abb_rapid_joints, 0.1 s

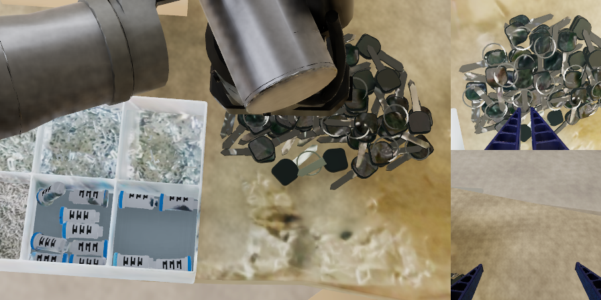R joints -23 -39 -9 -105 -46 66 -96, 542 -318 146, 80 21 -57, 26 -96 1, 103. L joints -90 18 -78 -62 84 65 25, 430 -92 38, 14 -21 -97, -2 -98 21, 13. Camera 151 7 854, 27 -4 -96, 5 -100 6
T_ROB_R: MoveAbsJ [-23.3,-39.0,-9.2,-104.9,-45.7,66.5,-95.7], vmax, fine, tool0;
T_ROB_R: g_MoveTo 103.4;
T_ROB_L: MoveAbsJ [-90.1,18.4,-77.9,-61.5,84.1,65.5,25.4], vmax, fine, tool0;
T_ROB_L: g_MoveTo 12.8;

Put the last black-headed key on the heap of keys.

T_ROB_L: g_MoveTo 20.6;
